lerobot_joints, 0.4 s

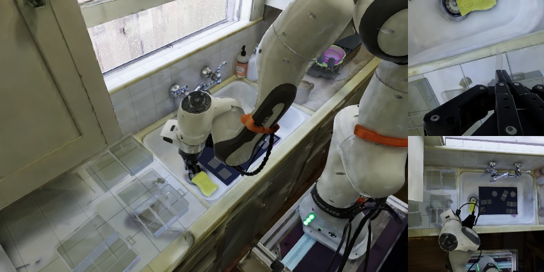R joints 40 1 -7 -151 -27 159 -17, 389 246 147, 21 -4 -98, -94 27 -21, 1. Camera -49 565 868, 51 -46 -73, -67 -74 0
{"j1.pos": 39.7, "j2.pos": 0.6, "j3.pos": -7.1, "j4.pos": -151.3, "j5.pos": -27.4, "j6.pos": 159.4, "j7.pos": -17.0, "grip.pos": 1}

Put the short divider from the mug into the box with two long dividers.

{"j1.pos": 42.4, "j2.pos": 5.4, "j3.pos": -2.0, "j4.pos": -144.2, "j5.pos": -13.3, "j6.pos": 153.9, "j7.pos": -30.6, "grip.pos": 0}
